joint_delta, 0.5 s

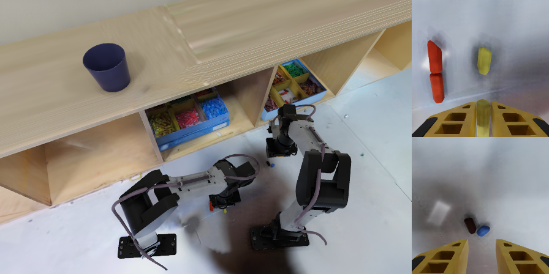R joints -7 95 64 -56 -1 -8, 296 -264 65, 5 2 -100, 1 -100 -2, 22. L joints -63 100 64 -53 4 -69, 124 -44 42, -6 -3 -100, 10 -99 3, 10. Camera -99 31 913, 50 -3 -86, -6 -100 0

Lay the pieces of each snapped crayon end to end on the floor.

R481516494514497473501 L492531489531500539490
